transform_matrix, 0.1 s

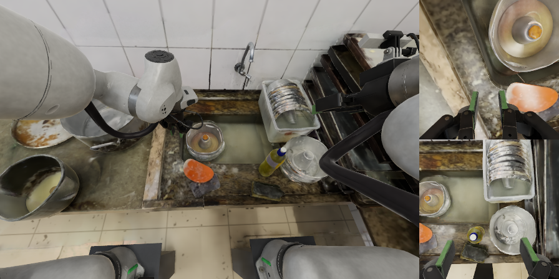R 351 -337 541, 49 1 -87, 2 -100 0, 91. L 464 90 268, 1 0 -100, -29 -96 0, 33. Camera 73 1 864, 51 -6 -86, -4 -100 5
right matrix: 0.870 0.016 0.492 0.351 0.014 -1.000 0.008 -0.337 0.492 0.000 -0.871 0.541; gripper: 0.091
left matrix: 0.957 -0.291 0.005 0.464 -0.291 -0.957 -0.004 0.090 0.006 0.002 -1.000 0.268; gripper: 0.033

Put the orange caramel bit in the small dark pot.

left matrix: 0.957 -0.291 0.005 0.477 -0.291 -0.957 -0.003 0.059 0.006 0.002 -1.000 0.257; gripper: 0.034
